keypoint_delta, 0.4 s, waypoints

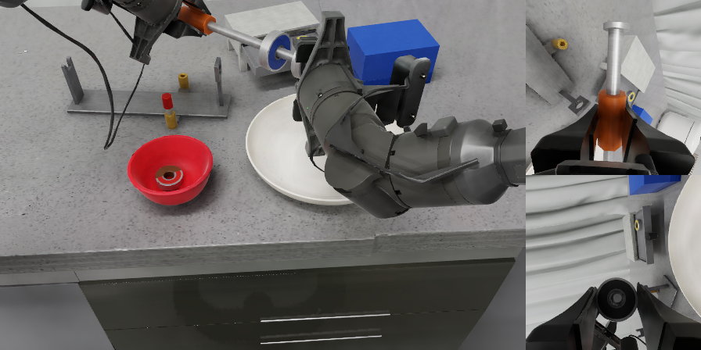R 46 323 491, -17 16 97, -6 98 -17, 42. L -98 333 615, 44 70 56, 43 -71 56, 24. Camera 480, -2 72 69, 100 2 0

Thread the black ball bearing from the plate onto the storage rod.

R478502509513540494517458508 L498500500489517489510483515
